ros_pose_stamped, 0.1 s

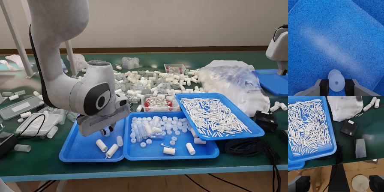R 324 -391 302, -3 0 -100, 0 -100 0, 78. L 327 200 30, 3 3 -100, 70 -71 0, 21. Camera -168 14 498, 85 7 -52, 8 -100 0
right_pose: {position: {x: 0.3236, y: -0.3913, z: 0.3019}, orientation: {x: 1.000, y: 0.002, z: -0.015, w: 0.002}}
right_gripper: {position: 0.0780}
left_pose: {position: {x: 0.3271, y: 0.2001, z: 0.0302}, orientation: {x: -0.925, y: -0.380, z: -0.019, w: 0.007}}
left_gripper: {position: 0.0205}

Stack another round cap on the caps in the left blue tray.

left_pose: {position: {x: 0.3252, y: 0.2025, z: 0.0312}, orientation: {x: -0.925, y: -0.380, z: -0.017, w: 0.007}}
left_gripper: {position: 0.0189}
